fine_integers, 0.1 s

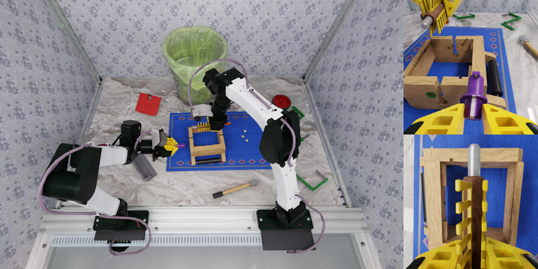R 337 -39 145, -13 24 -96, 99 12 -10, 15. L 265 111 107, 14 -95 -26, -99 -15 0, 14. Camera -112 -2 853, 50 0 -87, 0 -100 -1
33743,-3909,14521,-19194,-21472,-1420,1468,26545,11085,10721,15258,-13147,11636,1369

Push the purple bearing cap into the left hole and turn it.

33089,-2368,9462,-18915,-20493,-167,0,26996,13327,8875,16414,-13662,11009,0
